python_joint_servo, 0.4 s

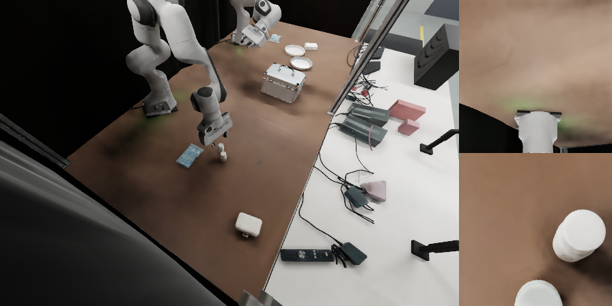R joints -58 20 -6 -141 20 177 29, 516 -650 93, 27 -6 -96, -21 -98 0, 76. L joints -3 9 4 -127 -80 126 -8, 291 26 259, -41 -74 -53, 88 -48 0, 75. Camera 865 -1144 872, -28 48 -83, 85 52 2
right.servo_j([-1.018, 0.358, -0.097, -2.452, 0.347, 3.086, 0.499])
right.gripper.move(0.076)
left.servo_j([-0.049, 0.165, 0.067, -2.222, -1.389, 2.192, -0.135])
left.gripper.move(0.075)

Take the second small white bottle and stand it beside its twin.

right.servo_j([-0.921, 0.217, -0.204, -2.538, 0.272, 3.019, 0.567])
right.gripper.move(0.078)
left.gripper.move(0.078)
